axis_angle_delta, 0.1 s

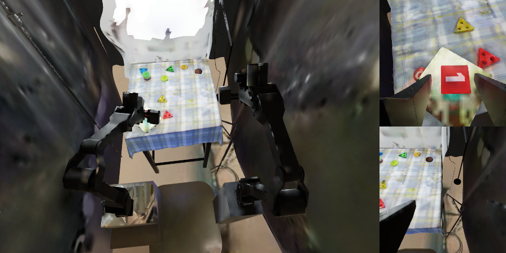R 350 -243 288, 75 1 -66, 2 -100 0, 86. L 403 166 100, 62 -13 -77, -21 -98 0, 52. Camera -117 -20 872, 49 -3 -87, -9 -100 -1

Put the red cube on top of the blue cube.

left rotation: 0.33 0.54 0.77 0.1; gripper: 5.5
